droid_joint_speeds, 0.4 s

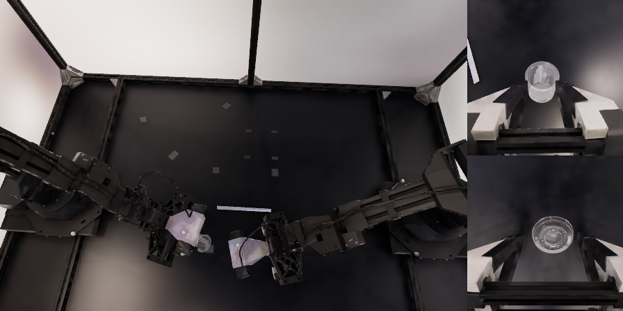R joints 15 21 20 -1 50 1, -101 -86 14, 0 -1 -100, 97 26 0, 60. L joints -16 -3 48 3 14 -3, -94 109 78, -13 -50 -85, -96 26 -1, 30. Camera -202 17 782, 42 2 -91, 6 -100 0

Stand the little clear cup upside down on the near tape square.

[-0.01, -0.35, 0.32, -0.02, -0.37, 0.01, 0.00, 0.00, 0.00, 0.00, 0.00, 0.00, 0.00, 0.67]
